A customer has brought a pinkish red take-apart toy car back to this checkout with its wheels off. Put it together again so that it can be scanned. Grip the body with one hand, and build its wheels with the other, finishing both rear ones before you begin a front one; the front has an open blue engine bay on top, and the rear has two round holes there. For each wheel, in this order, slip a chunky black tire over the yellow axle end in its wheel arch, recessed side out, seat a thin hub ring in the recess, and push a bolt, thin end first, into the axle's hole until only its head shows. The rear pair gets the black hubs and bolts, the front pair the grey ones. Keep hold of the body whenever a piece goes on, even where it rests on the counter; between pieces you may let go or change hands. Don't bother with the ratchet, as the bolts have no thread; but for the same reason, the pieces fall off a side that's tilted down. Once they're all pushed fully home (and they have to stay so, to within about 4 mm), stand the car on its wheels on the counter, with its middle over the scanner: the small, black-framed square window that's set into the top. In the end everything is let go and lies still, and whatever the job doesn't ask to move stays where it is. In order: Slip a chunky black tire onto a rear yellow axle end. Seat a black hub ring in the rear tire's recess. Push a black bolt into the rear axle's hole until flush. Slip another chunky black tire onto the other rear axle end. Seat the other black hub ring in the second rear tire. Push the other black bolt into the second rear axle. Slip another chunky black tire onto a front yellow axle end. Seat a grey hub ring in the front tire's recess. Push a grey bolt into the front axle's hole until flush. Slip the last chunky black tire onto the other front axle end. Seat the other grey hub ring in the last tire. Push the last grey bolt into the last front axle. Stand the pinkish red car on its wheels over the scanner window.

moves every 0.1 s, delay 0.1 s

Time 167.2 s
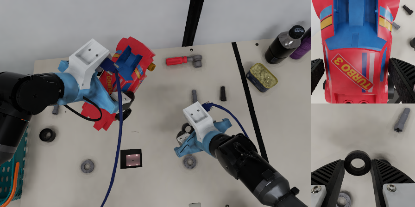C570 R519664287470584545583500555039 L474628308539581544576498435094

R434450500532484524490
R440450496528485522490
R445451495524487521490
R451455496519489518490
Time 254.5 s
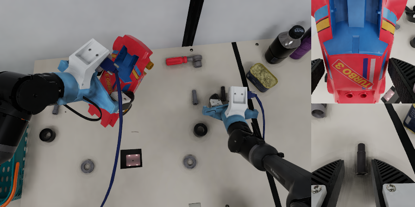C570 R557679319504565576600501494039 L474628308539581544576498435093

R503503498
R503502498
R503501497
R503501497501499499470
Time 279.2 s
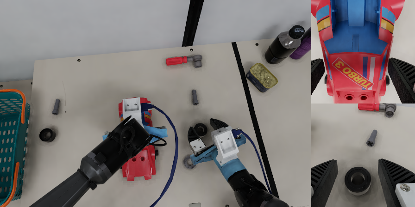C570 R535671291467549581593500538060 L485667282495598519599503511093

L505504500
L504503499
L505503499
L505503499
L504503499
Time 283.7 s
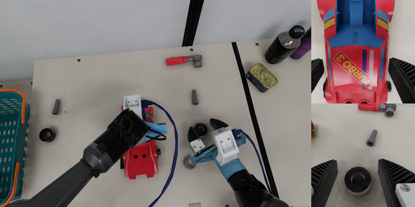C570 R535671291467549581593500538060 L487669283499599516599499511095

L501480499506500501500
L500480500507500502500
L499480500507499503500
L499486500505499502500
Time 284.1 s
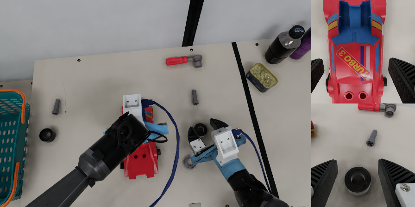C570 R535671291467549581593500538060 L487664283498597522599500510095

L499491501503499501500
L500494502
L500495502
L501495502
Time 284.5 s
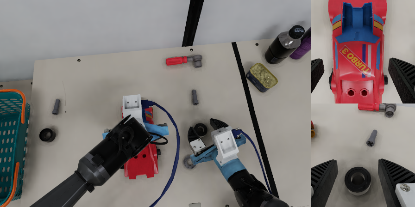C570 R535671291467549581593500538060 L486663283496597523599502511095

L501495502
L501495502
L501496501
L501497501
hold
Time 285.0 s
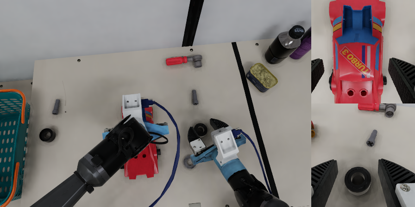C570 R535671291467549581593500538060 L487662283496597525599501511095

hold
hold
hold
R500503504496501499500 L487499502499501500494
R500506507493501498500 L474497505499501500494
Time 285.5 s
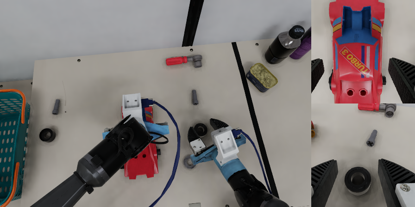C570 R535671291467550580593500538060 L487661284497597525599501511093

R502506510486502495500 L452495503499504501484
R503503512481503493500 L437496501498505500487
R505498510478503492500 L430497497499506500480
R507496505476503492500 L431497496500507499486
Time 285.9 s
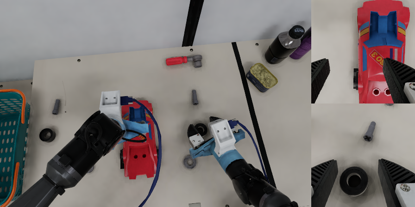C570 R536673295473566570594500535060 L468658284496597523600502508071

R511490498476503492500 L433498491501508499479
R513485492476503492500 L434499486502508498485
R512478486476503493500 L435501481503508498477
R511474482477503493500 L436502478503508499484
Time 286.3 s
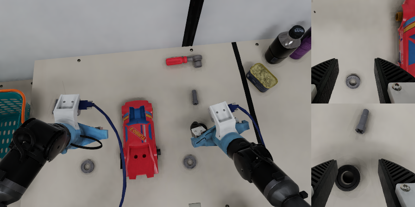C570 R540670294483584551595500532060 L444656279498597525600501501044

R504472483480503495500 L449503479503507500483
R497472484483504496500 L461504481503506500491
R483475490487504498509 L480504490503504499495
R472479493490505499509 L493504496502502499500
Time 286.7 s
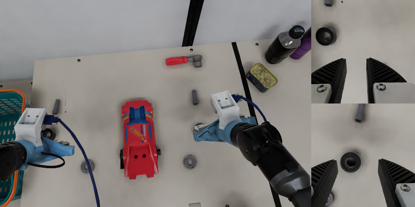C570 R539661290488593534596502527063 L428656271499596527600502495028

R457486499494506501513 L500504501
R447490503497507503509 L502504502
R439494505499507505512 L502504501
R434496504501507506508 L501504501
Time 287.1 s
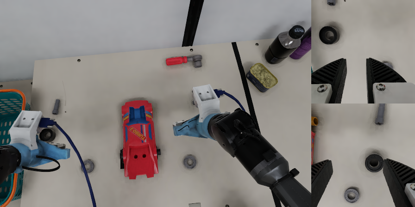C570 R522658291487595530598507520079 L428656271500596528600502495027

R434498499501507506511 L501503501
R434498497502506506508 L501501501
R434498494502506507511
R433498492502505507507
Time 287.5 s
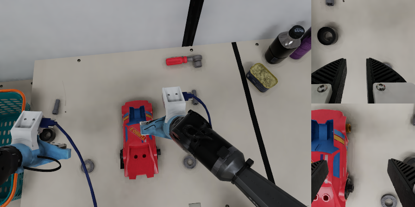C570 R501660289484594531598512513092 L429656272500596528600501495027

R451501493500504503500
R469504494499502499500
R487502497
R498499499
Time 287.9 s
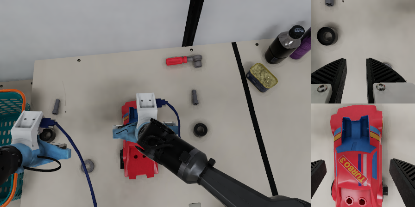C570 R487662286483594530598515510095 L429656272501596528600501495027

R501497500
R501495501
R500495501
R500495501
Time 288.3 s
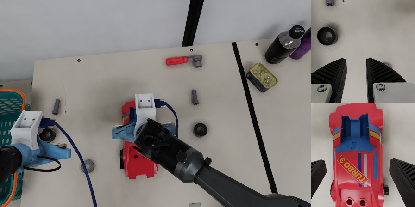C570 R488662286484594530599514509095 L428656272501596528600501495027

R500496500
R500498500
hold
hold
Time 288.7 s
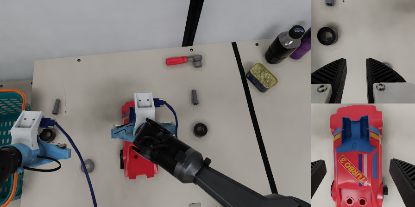C570 R488662286484594531599513510095 L428656272501596528600501495027

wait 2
R497503497
R495505494499499498500
R493511492497498496500
R493516492495498493500
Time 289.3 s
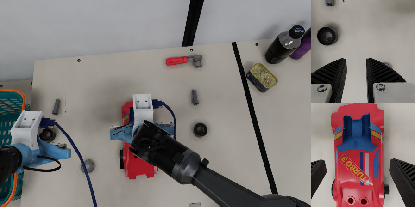C570 R486663285486594530599512510095 L428656272501596528600501495027

R497516495495499493500
R499514496495499494500
R501508498497500496500
R500503498
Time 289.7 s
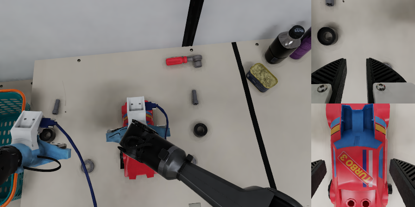C570 R486667284493596525599505510095 L428656272501596528600501495027

R500501498
hold
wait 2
R499503498498499499500
R499505496497499498500
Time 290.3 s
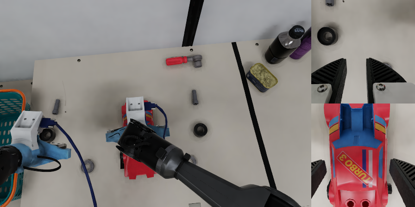C570 R486668284493597525599504511095 L428656272501596528600501495027

R499507496496499497500
R499507496496499497500
R499507497497499497500
R500508497497499497500
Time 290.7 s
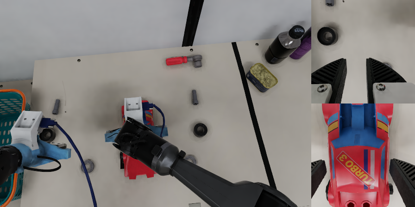C570 R485670283496598522599501511095 L428656272501596528600501495027

R500508497497499497500
R500508498496499497500
R499505498497499498500
R500503498
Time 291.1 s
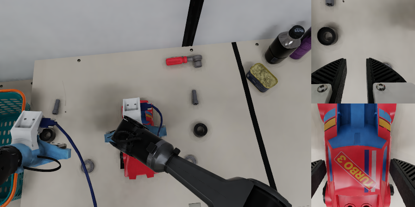C570 R485672283500598519599498512095 L428656272501596528600501495027

hold
hold
hold
hold
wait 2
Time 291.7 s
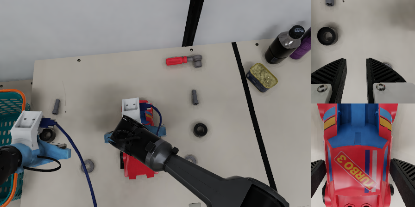C570 R485672283500598519599498513095 L428656272501596528600501495027

hold
hold
hold
hold
R500500500500501500460
